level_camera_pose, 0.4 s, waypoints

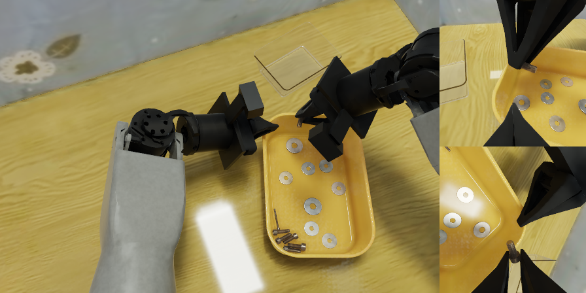R 135 552 295, -53 84 13, -68 -51 52, 12. L 84 586 289, 88 40 26, 28 1 -96, 0. Camera 662, 0 92 40, 100 0 0
R534638324447584513432449552012 L521647322588540526528501404000

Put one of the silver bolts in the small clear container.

R534639340447584513443454568005 L521649321587542526529499404000
